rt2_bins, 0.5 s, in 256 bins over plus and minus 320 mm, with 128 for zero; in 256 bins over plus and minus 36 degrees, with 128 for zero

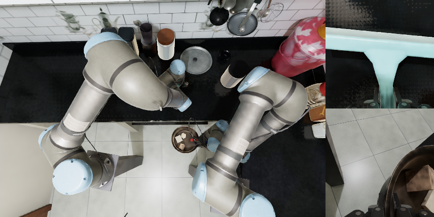R 213 -193 -135, -42 35 -83, 26 93 26, 12. L 595 -3 42, 13 -4 -99, 27 96 0, 19. Camera 137 -3 1021, 27 8 -96, 17 -98 -3

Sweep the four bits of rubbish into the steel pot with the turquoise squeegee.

0 127 126 160 128 128 141 255 128 128 128 128 128 128 255
